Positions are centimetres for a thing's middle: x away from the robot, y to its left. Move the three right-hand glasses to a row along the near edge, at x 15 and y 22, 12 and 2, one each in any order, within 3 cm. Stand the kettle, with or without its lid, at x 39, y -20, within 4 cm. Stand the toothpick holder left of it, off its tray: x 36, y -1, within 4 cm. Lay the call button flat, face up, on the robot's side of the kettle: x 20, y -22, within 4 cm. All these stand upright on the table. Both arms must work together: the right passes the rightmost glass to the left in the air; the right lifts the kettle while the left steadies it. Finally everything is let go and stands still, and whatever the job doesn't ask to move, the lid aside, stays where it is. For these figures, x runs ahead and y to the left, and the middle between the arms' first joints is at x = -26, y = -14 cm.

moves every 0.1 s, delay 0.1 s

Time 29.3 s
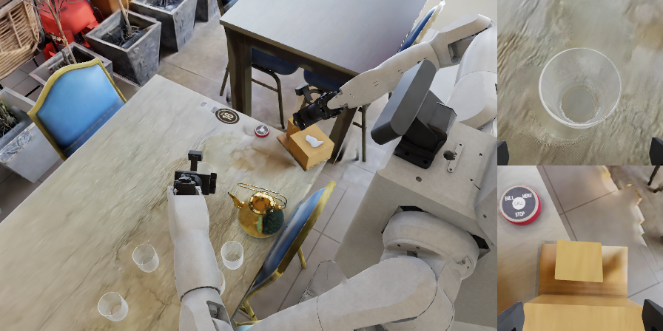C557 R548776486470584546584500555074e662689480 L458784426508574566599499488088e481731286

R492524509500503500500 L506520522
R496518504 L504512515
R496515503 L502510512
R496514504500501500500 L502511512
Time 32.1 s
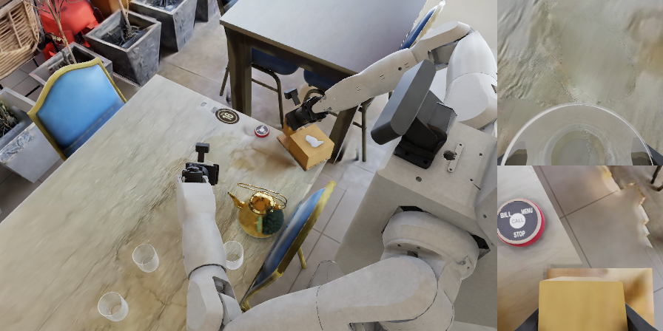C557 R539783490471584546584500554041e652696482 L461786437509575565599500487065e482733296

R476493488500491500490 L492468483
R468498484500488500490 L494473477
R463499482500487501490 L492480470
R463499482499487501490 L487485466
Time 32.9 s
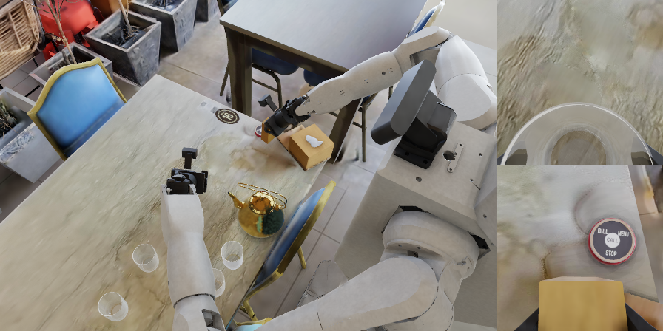C557 R515781478458584534562499578041e638702483 L454772416507575566599501488065e478725275

R466499483500487500490 L491498462500498499490e499486464
R465499482500487500490 L490496463e500484465
R465498481500487500490 L490496463
R466498480500487500490 L488495464
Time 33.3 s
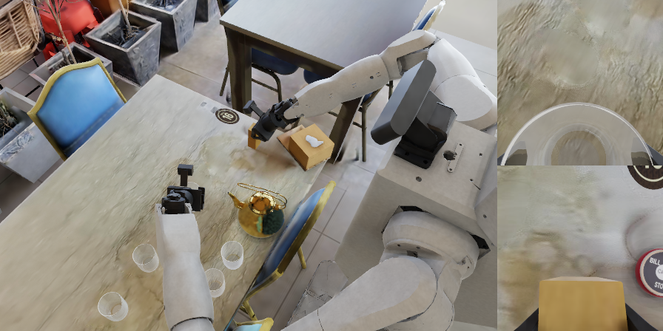C557 R502782472452584526547499588041e629705483 L452773402507575566599500490065e479721263

R467498479500486501490 L490495463
R467498478500486501490 L491497462500498500490
R469499478500487500490 L492499462
R469498477500487500490 L492498463
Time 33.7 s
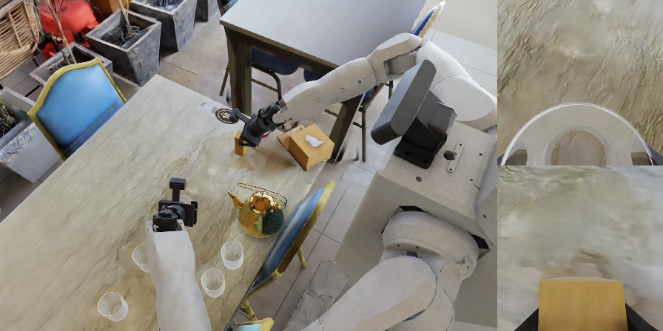C557 R490782463448584516529500596041e619707483 L448771389506575566600501491065e481715251

R470498475500486500490 L491496463
R471498475500486500490 L490495463501498500490
R472498474501487500490 L491496463
R472498473501487500490 L492498462
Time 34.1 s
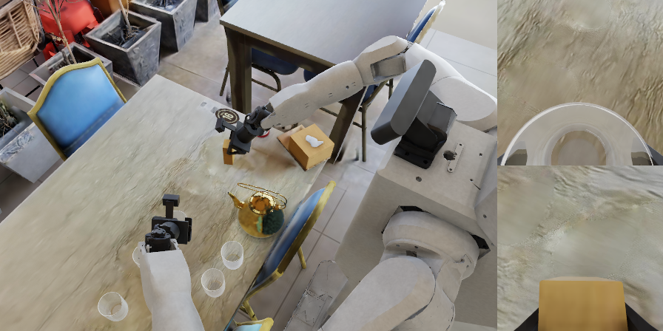C557 R479783454446584506510499599041e609708481 L445770375504574567600501492065e484710240

R473497470500486501490 L493499462
R474497470500486501490 L492497463500498499490
R476498471500487500490 L493498463
R477498470500487500490 L495499463e514486475
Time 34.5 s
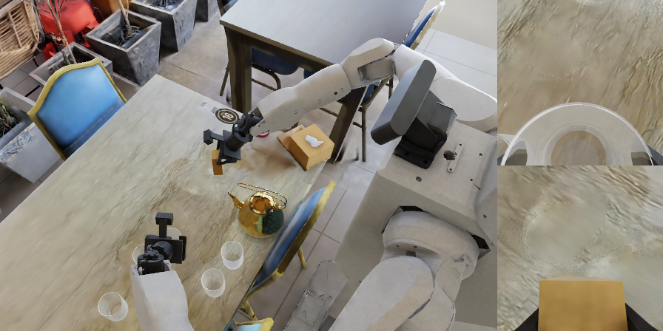C557 R470783442446584496491500600041e598708479 L442770361504575566600501493065e488704230

R477497468500487500490 L497501462e515486475
R478497468500487500490e474504490 L500505461
R479497468501487501490e475505489 L503509460499498499490
R481498467500487501490 L503508461
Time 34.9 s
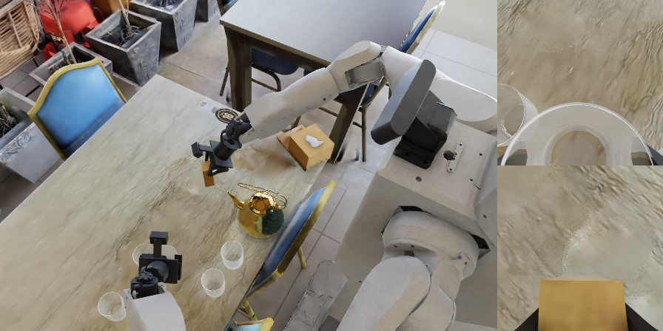C557 R461782430447584486473499596041e588708476 L442771347504575567600500494065e493698222

R483500465500487499490 L507509464
R481499466500487500490 L510511466
R478495466500487501490 L516516470
R478494467500487501490e474504485 L520519474
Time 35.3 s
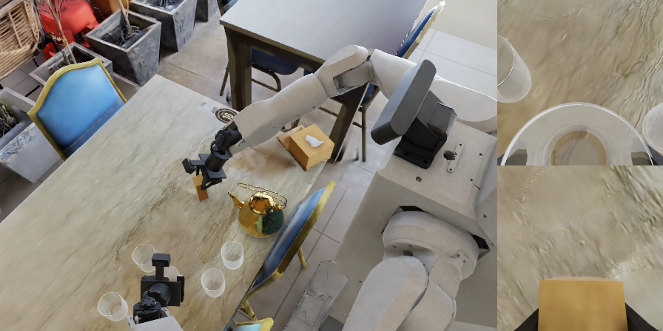C557 R456784416452585476455500589041e578708471 L445775334503574567600501494065e497691215

R479496467501487501490e475506483 L523520478
R482500466500488500490 L523520480500499499490
R486505464499487499490 L522521481
R484503468500488500490 L520520483
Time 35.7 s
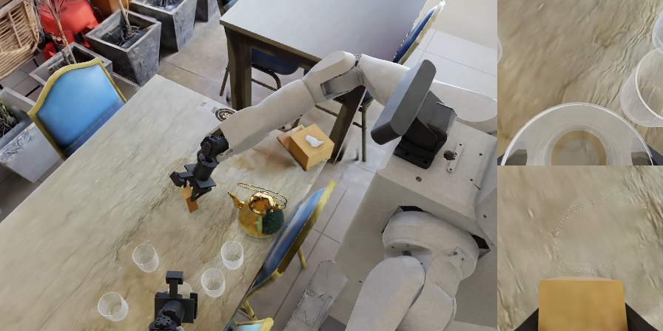C557 R450785403458585467439501579041e568709465 L454784327503575567600500495065e501688211

R485497480501493501490e486508485 L514514488
R488500487500497502490e493515487 L509512493
R494512488499498500490 L505513495
R503524491500498498490 L504513496
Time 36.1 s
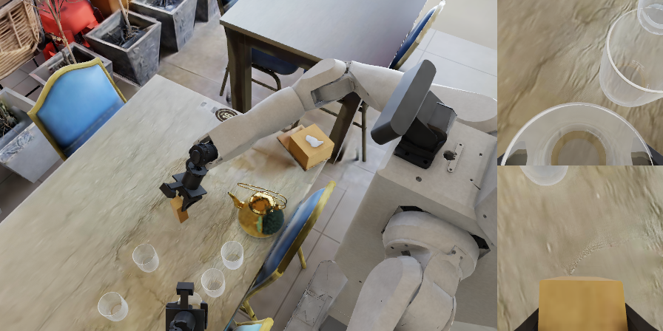C557 R443784396458584464433499574041e563711460 L458789323504575567600500495065e502687209

R501517492 L504512496
R497507493e499513492 L506510498
R495503494e500512492 L505507500
R498505494 L502506500
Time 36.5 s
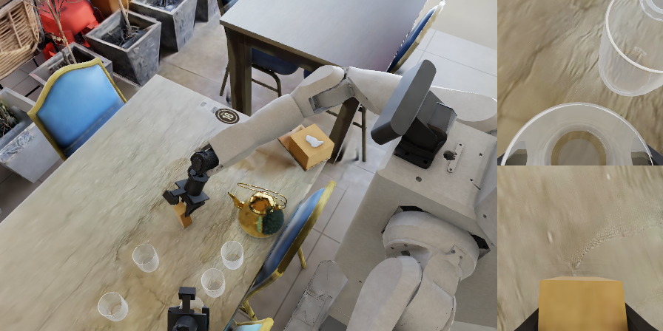C557 R443788395458584465433498574041e562715457 L460794321504575566600499495065e502688210

R502511496 L501506500
R503508498 L501505500
R501506498 L502504500
R500505498 L502505501
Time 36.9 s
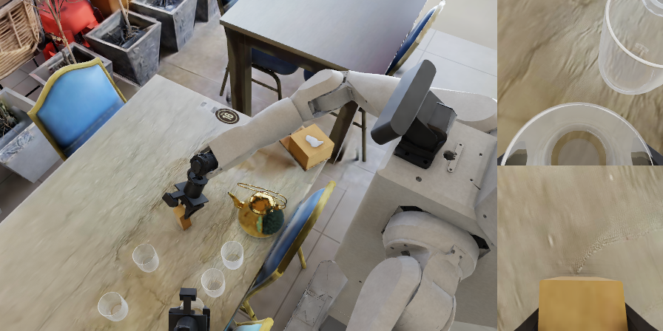C557 R444792395460584465433499574041e562717456 L460795321503575566600500495065e502690210

R500503498e501507496 L501504501
R500501498e501506497 L501502501
R501502498
R502502499
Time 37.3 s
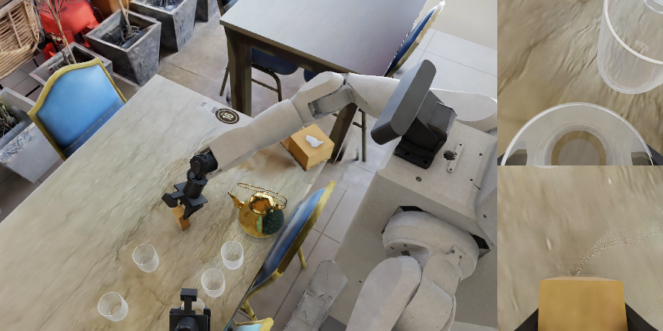C557 R443792395458584465433498574041e563718455 L460797321503575566600500495065e502690210

hold
R501501498
hold
R501500499500499499521 L500500500500499500525
R500500499500499499521 L500500499500499500525
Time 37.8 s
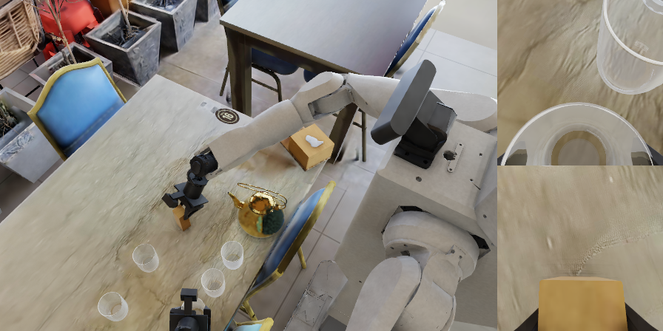C557 R444793394459584464433499574043e562718455 L460797321503575567600500495068e502690210

R499500501500500500517 L500500499500500500520
hold
hold
hold
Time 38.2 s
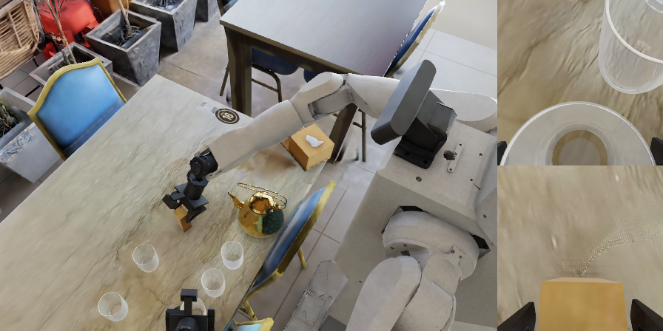C557 R444793394460584464432499574060e563718455 L460797321503575567600500496088e503689210

hold
R502488502 L500486497
R505475502 L500472494
R508460502 L499461498499501499500
R509451508500501502500 L497458503499501498500
R514456510500505503500 L498469520500502497500
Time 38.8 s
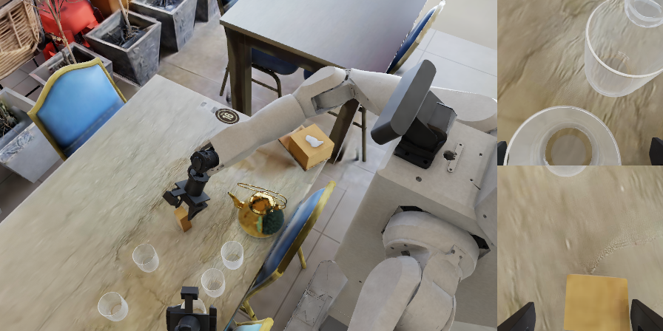C557 R447780393460584463432500573060e566715460 L461785321505575566600497495088e503685209

R519466508500507503500 L503482530501504496500
R526479503499508503500 L507492538501505494500
R531487501498510503500 L509495540501505493500
R534489500497511504500e534507515 L506492541501505495500
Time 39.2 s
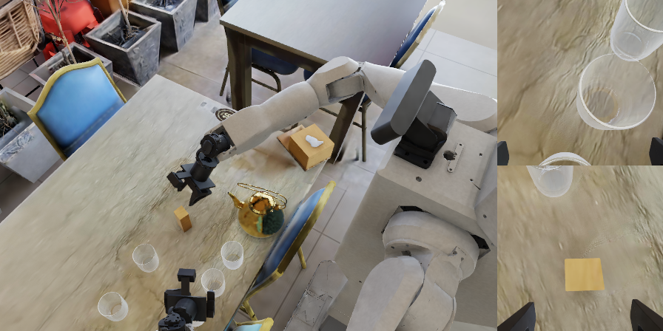C557 R453765396449580469443495582060e575714466 L464780333516574565599489489088e500689212

R534490500498512504500e533503515 L504491540501505495500
R530483503499512505500 L504492540501505495460
R527478504498512507500 L504493540501505495460
R532486500497512505500 L505492540501505495469e490531526
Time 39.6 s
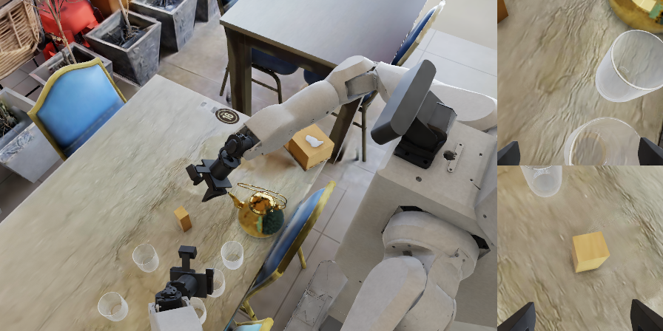C557 R463756398436574478460492591060e588718471 L466778347526572564596480483053e495700220

R536494499497512504500e530502509 L504491540501504495489e490531527
R536494498497512505500e528497510 L506494539501504494500
R532485503499513506500 L512500535500505492500
R528481506499514508500 L508496538501505494500
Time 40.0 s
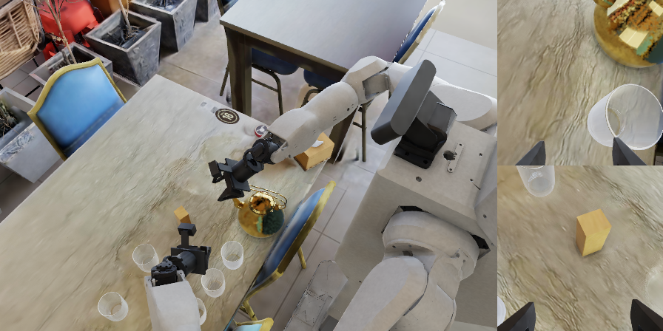C557 R476753399428568489478492597060e600721473 L468776361537569562593471477042e490710231

R533490501497513506500 L504490541501505495500
R538499498497513504500 L503490540501505495500
R537498499497513505500 L505491540501505495500
R535495499497513507500 L506493539500505495500
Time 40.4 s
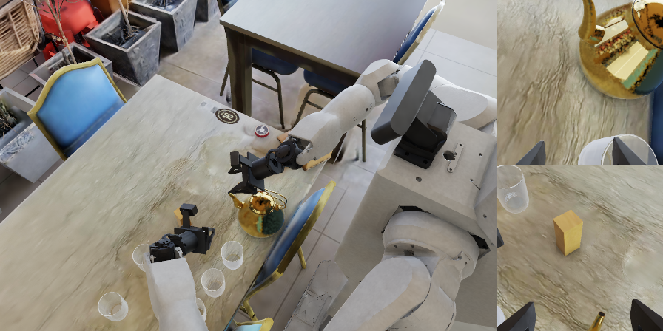C557 R489748400421561502499495600060e610725472 L470773376546565560589464471042e486717244

R534496503497513507500 L506493538500505495500
R521500499498508503500e546569444 L503494524501503498500
R514503501499506501500e541567442 L500496511
R523505499498509502500e553580421 L502499511500501498500
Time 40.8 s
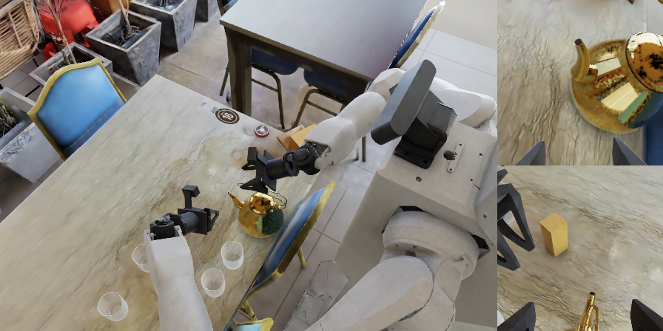C557 R495746402418556510509495599060e619733467 L472770387552562559585461466042e482722255

R530507500498512503500e562582409 L502501517499502497500
R535506502497514504500e568580401 L505500521500502497500
R535507505498514503500e567572404 L507496519501503498500
R534511507498514503500e564563409 L505499513
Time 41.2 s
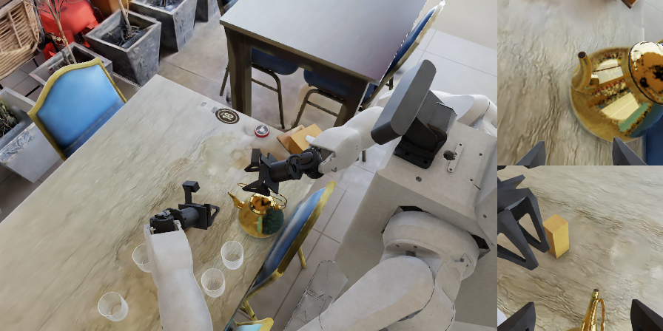C557 R497745400416554512512497599060e626744457 L474771392556560557583457464042e482723259

R532515508498513502500e561554416 L503503509
R530517508498512501500e557546423 L503504507
R527519508498511500500e552538430 L504504506
R524519506498509500500e546531438 L505504507
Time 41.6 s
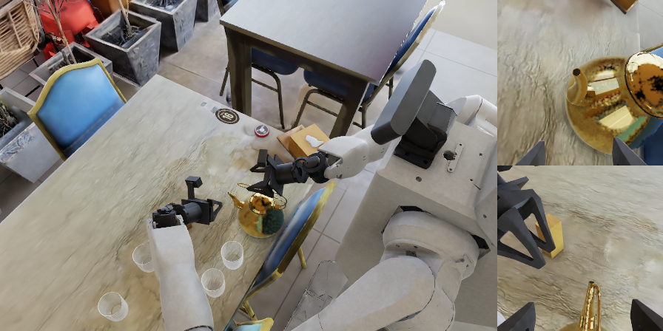C557 R501747401416551517519498598060e635754444 L475771395556560557583457464042e481725263

R521519504499508500500e540524446 L505504507
R517519502499506499500e533518455 L504505506
R512515499498503499500e522512469 L502504504
R507509496e511505485 L501502501
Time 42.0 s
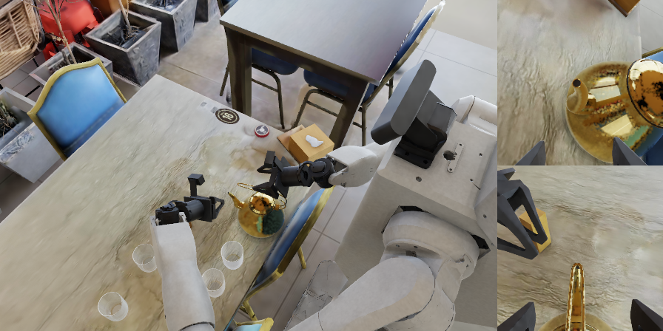C557 R506751403417551523526499597060e643759433 L476772397556560557582457463042e481726264

R502502497
hold
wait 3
R500505500 L505506505
R501510500 L511512510
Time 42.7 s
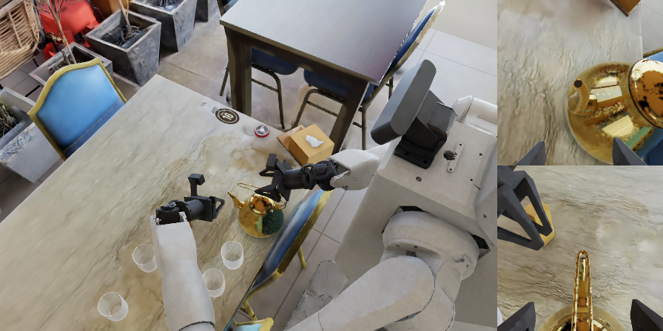C557 R506752401417552522525500597060e646761429 L476773397556560557583458464042e482727265

R501516500e510504487 L518516515
R501521500e512505482 L522518517
R503519499 L515512511
R502514496 L512509509
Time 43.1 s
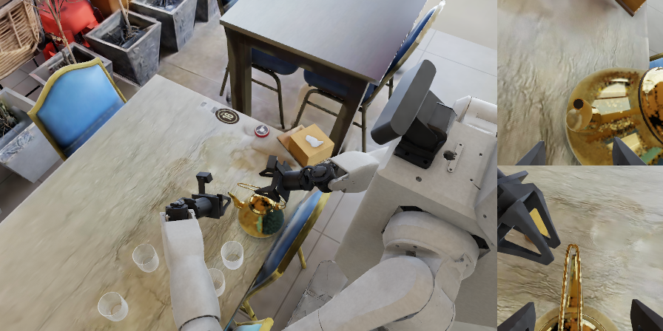C557 R507758403418552522525498597060e649761427 L483779403556560556582457463042e483730269

R500511499 L510508510
R500511499e507504486 L509509510
R501511499e507505482 L509508508
R503511498 L509507506
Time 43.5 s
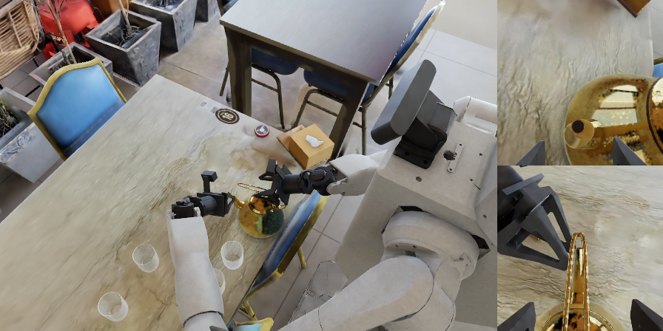C557 R506760403417551523526498597060e651762424 L485782406556561557583457464042e484732271

R502508496 L507506505
R500506499 L505505505e498499504
R500506499e503503490 L506505505e498498505
R500506499e503503488 L506504505
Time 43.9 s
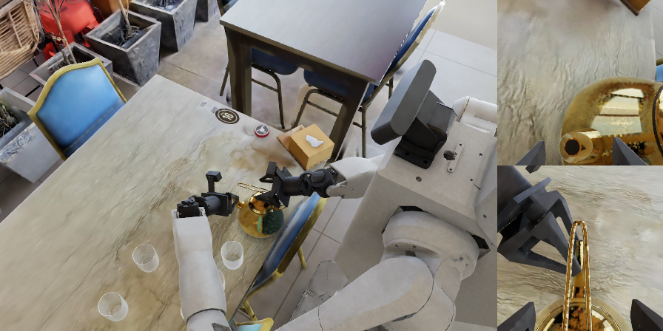C557 R507763402417551522525499597060e652762421 L489787406557561555582456464042e485733273

R501507498 L501499507
R501506497500500499460 L500497506501500499467
R501503499500501500460 L500497503501500499467
R500502499500500500460 L500497502501500499481
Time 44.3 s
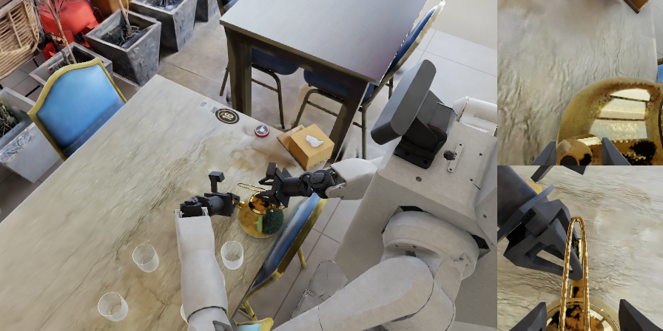C557 R507764402417551522525499597025e653763419 L488787408556561556583457465020e485734274

R500502499500500500475 L501496501501500499489
R501502500500501500485 L500496501500500499489
R501502500500501500485 L500496502500500499489
R501502501500500499485 L500496502
R501502501 L500497501
R501502500 L501497501
L500497501
L500497501
L500497501
L500497501
L500498501
L500498501
L500498501
L500498501
R498493502 L498490502
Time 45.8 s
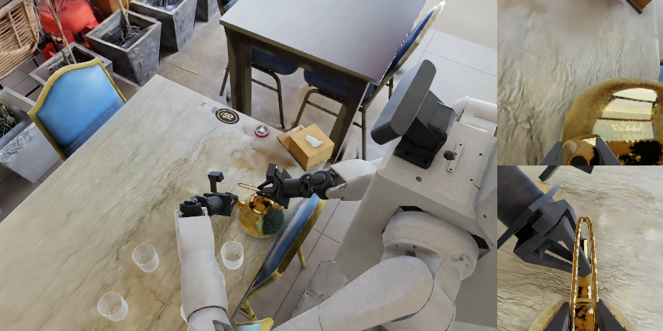C557 R506764401417551521525500597016e652763419 L488787408556561556583457465020e485734274

R496485504 L496482504
R492473507 L492470508
R488463510 L488460512503501500490
R482459515501501503490e472508496 L483455518504501500490
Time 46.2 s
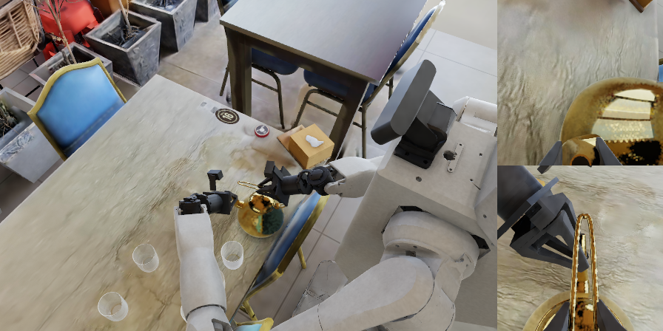C557 R505760403419555520524500597016e648765418 L487783409555563554583455467021e483732276

R478461518501501504490e469507499 L479457522504501500490
R474472521501501503490 L476469525503501500490
R471479523501500503490 L474477527
R470485524501500503490 L473485528
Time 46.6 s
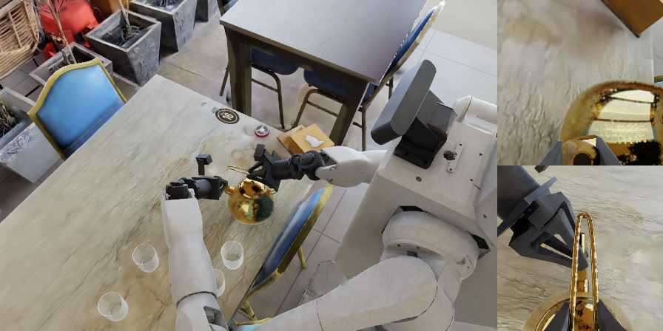C557 R496750411418554521525500597016e637766419 L477773417555562555583456466021e479728284

R470489525 L473488529e489486532
R471491525e473491528 L474489529e490486534
R470490526e474488532 L472487529
R469487528501500503490 L472486530503500500490
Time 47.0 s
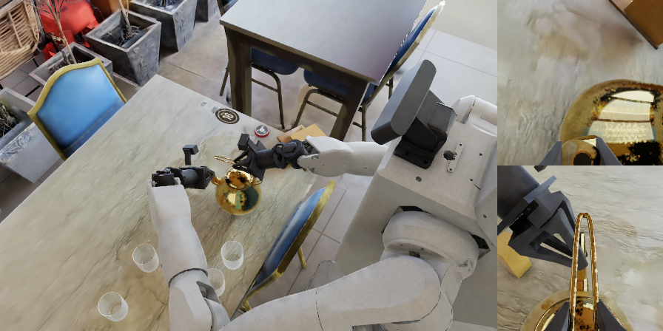C557 R485750420419554521525500597016e627765426 L466773426555563555583456466021e476724296

R470488528501500503490 L473487531503501500490
R470490526e477486528 L474489530
R470491526e477483531 L473489529
R470493528501500503490 L473492530
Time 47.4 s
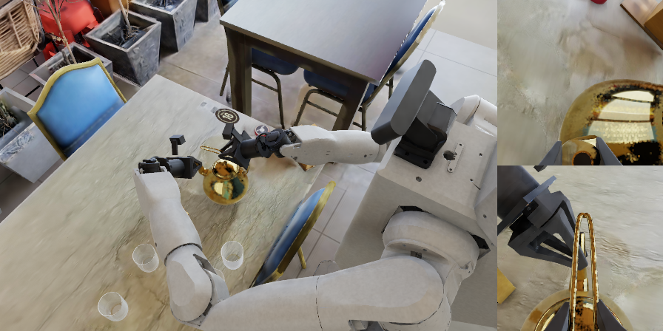C557 R474751429419554521525500597016e619760435 L455774435555563555583456466021e476721312

R472498528502500503490 L474496530
R477508520e488486521 L481506524
R484512514e494487520 L488511517
R489509511 L494510512
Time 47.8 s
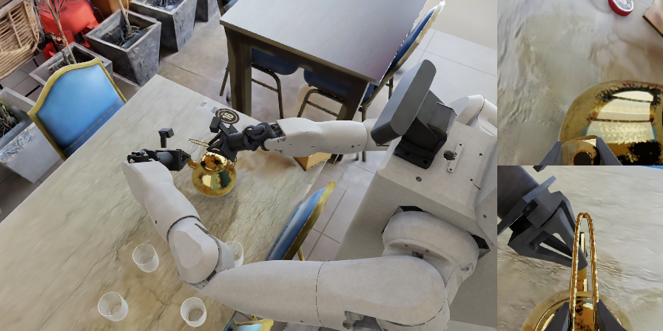C557 R466756437418553522525499597016e614756442 L446779443555562556584457466021e479718328

R492506508 L497507509
R494505504 L497504507
R494503503e498493510 L497502506
R495501503e498492511 L498500506
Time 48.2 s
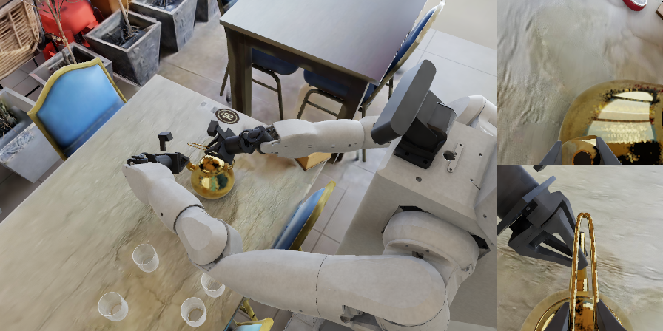C557 R464762439418553522525500597016e614754444 L445785445555562556583457466021e483718337

R495496505 L499497505
R496497503 L499496505
R496499500 L499498504
R496499500 L499498502
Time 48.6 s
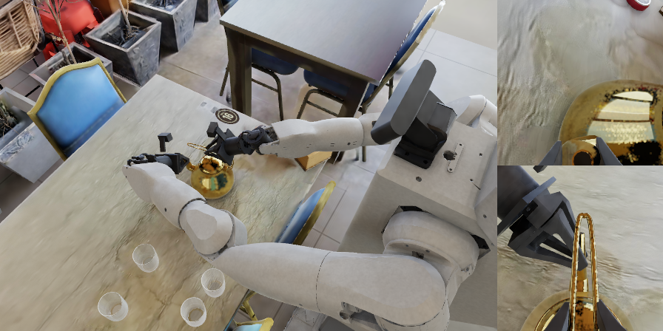C557 R464763440418553522526499597016e614753446 L445786446556561556583456465021e486718342

R497500500e499495506 L499500501
R497502500e499495507 L500503500
R498501501 L501502501
R498500501
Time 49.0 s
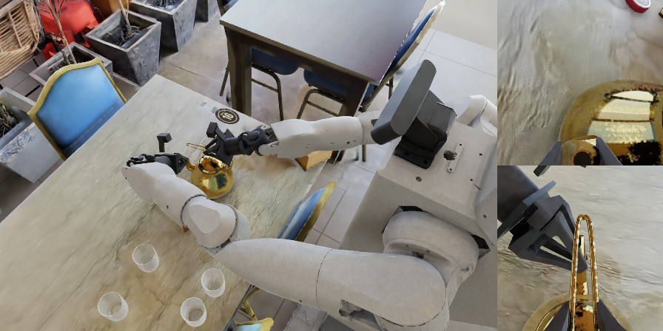C557 R463763440417552523526499597016e613752447 L444786446556560557583456465021e487717344

hold
hold
hold
hold
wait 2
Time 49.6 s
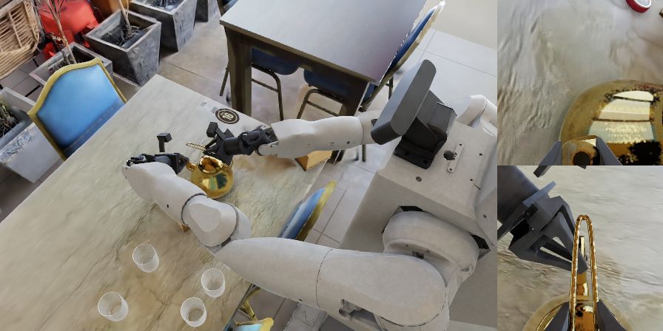C557 R463763440417551523526499597016e613752447 L444786446556561557583456465021e487717345

R499500500499500500524 L501501500500500500520
R499499501499500500524 L500501500500500500520
R499499501500500501520 L499501500499500500515
R498496498 L497506498
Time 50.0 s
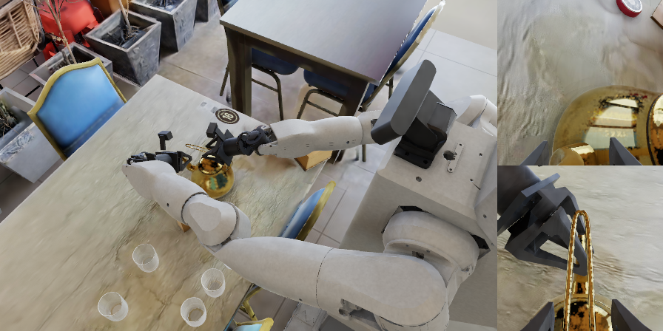C557 R463765440418552522526500597038e613752447 L445784448558559557582456463039e488716346

R499497499 L497508496e498503494
R500498498 L498507496
R500498499 L495503496e499503495
R506486497 L491495492e492503486
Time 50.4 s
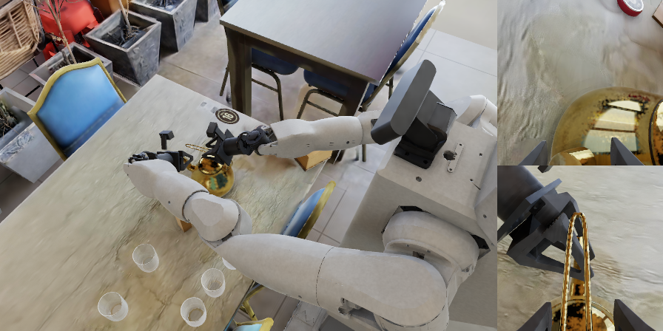C557 R463764440417552522526500597039e614752448 L445785448557560556582456464039e487716345

R513476497 L490490488e487502478
R520474501500498499540 L484487480500499501500
R524478509500497497540 L481489475
R527493519501497495532 L482491469500499501500
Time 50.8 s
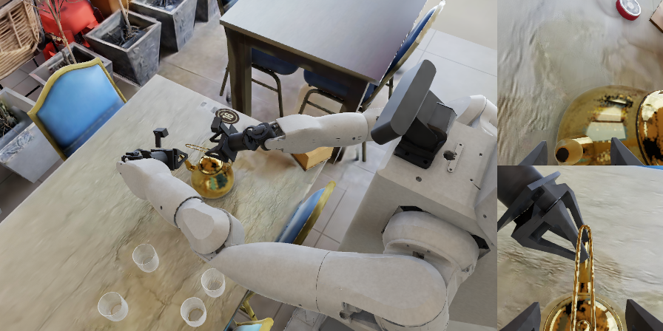C557 R469754440417553519523500597073e618749452 L441778443556560557583458463039e482715336

R526504525501496495513e527474530 L485492469501499502500
R526512527500495493500e527469532 L491493468501500503500
R526511530501494493500 L493496466501500504500
R524505535502496495500 L494498465501500503500
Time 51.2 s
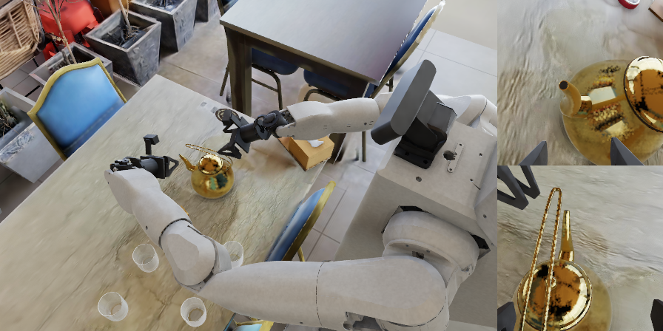C557 R479758448421560512515499599085e628740461 L436773432552562558585464462039e475715319

R523506534502496495500 L494500465501500503500
R524511530501495494500 L495500466500499503500
R524512530501496493500e521468521 L496498466501499503500e497505460
R524512530501496494500e519468520 L496498466501500503500e498505462
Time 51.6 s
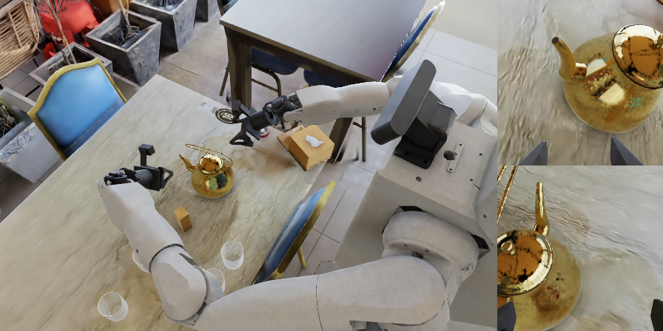C557 R488762459425565508508497600085e637730469 L432769420548563561588470462039e472716303

R523509531501495495500 L497502466500500503500
R521509534502496495500 L498504466500500503500
R521512532501496495500 L498501466501500503500
R522515528501496495500 L496499467501500503500
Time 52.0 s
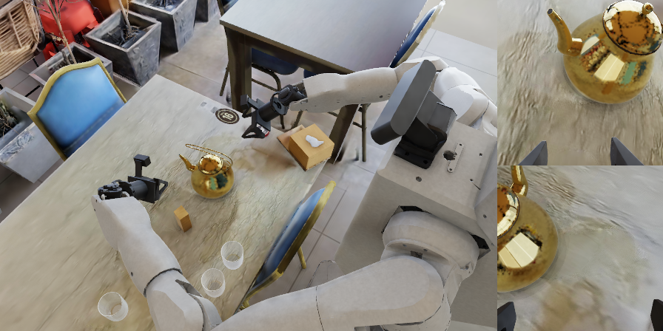C557 R497767469429571502500497600085e643720474 L430767408544565562589477461039e471716289

R522515527501496495500 L496499466501499503500
R522516527501496495500 L496500467501499503500
R520515529501496495500 L498501467501500502500
R520516528501496495500 L498501467501500502500
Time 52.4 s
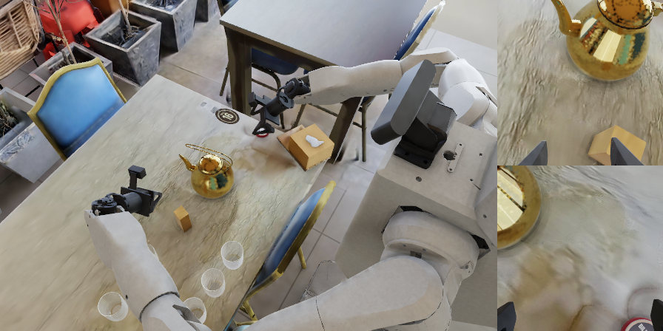C557 R505774478435576497492498600085e647714476 L427763396539566564591484462039e471713276

R520516527501496495500 L498500467501500502500
R520516526500496495500 L497499467501500503500
R519517526500497495500 L496500467501499503500
R519517527501497496500 L497500467500499502500e508498472
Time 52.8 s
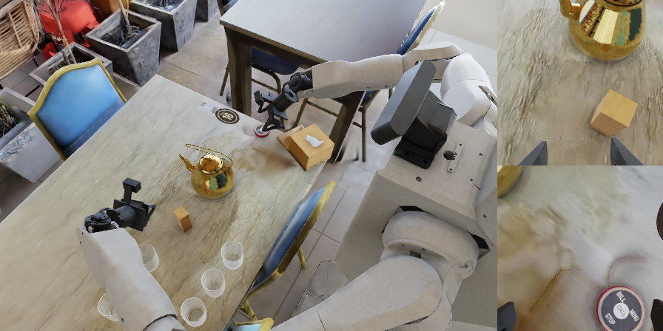C557 R513782488441581493486499599085e649710478 L424760385534567566592491462039e473711265

R518516525501496496500 L498501468500500502500e508499474
R512510517501498497500 L503507480
R507508515501498498500 L505509482500500499500
R507510511500497498500 L504505483500500500500
